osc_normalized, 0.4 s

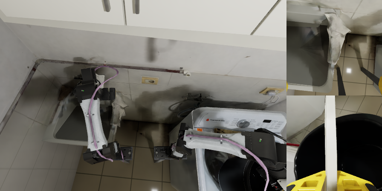R -147 -473 437, -50 -62 -61, -39 78 -49, 8. L 274 223 305, 44 0 -90, 1 -100 1, 94. Camera -96 20 988, 47 -2 -88, -2 -100 2

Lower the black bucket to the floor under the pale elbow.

[0.087, -0.179, 0.082, 0.080, 0.435, -0.145, 1.00, 0.000, 0.000, 0.000, 0.000, 0.000, 0.000, -1.00]
